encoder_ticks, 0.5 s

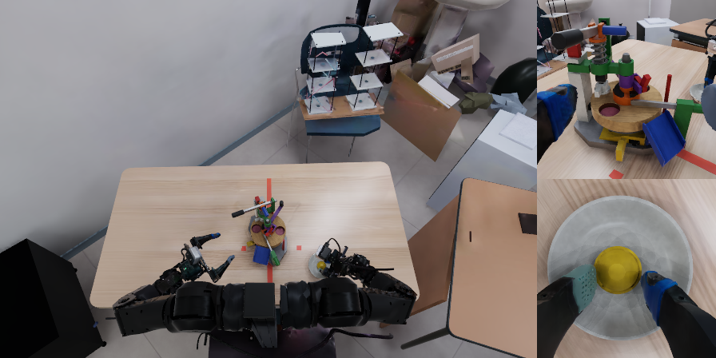R joints 7 57 -53 75 27 25 -6, 210 -203 27, 27 42 -86, 84 -54 0, 34. L joints -3 -62 54 78 -27 -22 -62, 235 139 204, 54 -84 6, -84 -54 -1, 83. Camera -131 -18 1224, 52 1 -86, -2 -100 -2
2133,2692,1450,2897,2351,2334,1977,34,2015,1345,2667,2937,1744,1799,1339,83

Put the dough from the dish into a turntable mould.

2133,2692,1450,2896,2351,2335,1979,40,2015,1345,2667,2937,1744,1799,1339,84
